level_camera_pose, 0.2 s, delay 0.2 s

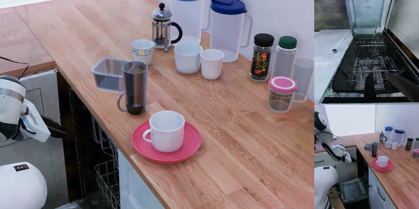R -322 901 1190, 64 68 36, -49 0 87, 40. Camera 798, 0 55 83, 100 0 0
R420725547564568536451500587040

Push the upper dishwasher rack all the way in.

R420726548564568536451501587040
